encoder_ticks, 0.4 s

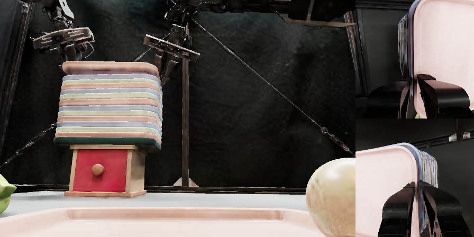R joints -20 33 -52 -23 79 77, 287 68 297, 50 33 -80, -4 -91 -40, 5. L joints 64 -21 9 -9 89 -25, 252 303 304, 12 -27 -95, -3 -96 27, 5. Camera -310 15 36, 97 1 26, 0 -100 1
1823,2419,1456,1785,2948,2924,5,2772,1813,2150,1943,3060,1767,5

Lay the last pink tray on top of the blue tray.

1823,2411,1455,1783,2944,2930,0,2775,1812,2147,1940,3059,1767,0
